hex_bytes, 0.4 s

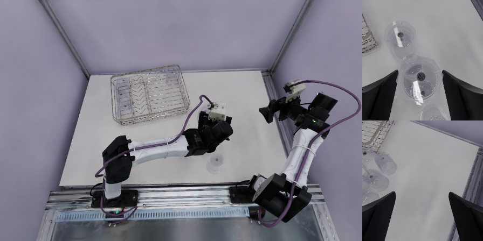R 347 668 463, -43 34 84, 89 -1 46, 90. L 127 744 424, 27 40 88, 96 -4 -28, 71. Camera 947, -2 86 51, 100 2 0

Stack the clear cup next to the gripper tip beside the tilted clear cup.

80080080080080080000078C7FA8587F280580BA83
